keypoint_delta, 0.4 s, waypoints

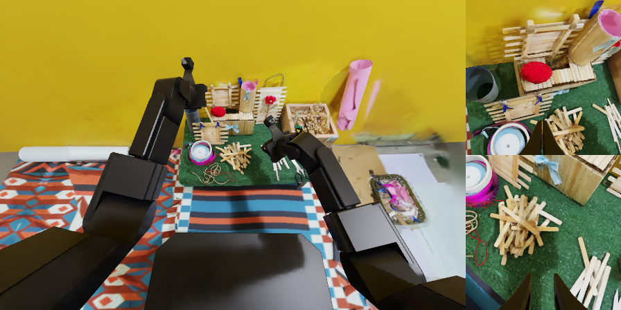R 122 540 348, -41 78 48, 77 2 63, 19. L -102 430 465, 30 75 59, 95 -24 -18, 1. Base. Camera 692, 0 86 50, 100 0 0

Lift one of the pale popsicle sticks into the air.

R557541513549535476570536459 L484473552428503523435493516 B500500500
